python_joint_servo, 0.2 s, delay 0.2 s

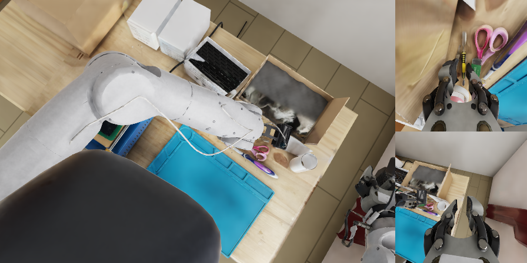R joints -86 -38 111 -125 -29 4 66, 459 -351 247, 79 21 -58, 24 -97 -2, 21. L joints 163 102 -133 -70 -18 1 -36, 441 -71 14, 22 -12 -97, -95 -27 -18, 17. Camera 198 -39 941, 17 11 -98, 54 -84 0
right.servo_j([-1.506, -0.668, 1.934, -2.175, -0.514, 0.074, 1.157])
right.gripper.move(0.021)
left.servo_j([2.841, 1.783, -2.316, -1.215, -0.308, 0.010, -0.636])
left.gripper.move(0.017)

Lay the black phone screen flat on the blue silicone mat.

right.gripper.move(0.020)
left.servo_j([2.841, 1.782, -2.316, -1.218, -0.308, 0.014, -0.635])
left.gripper.move(0.015)
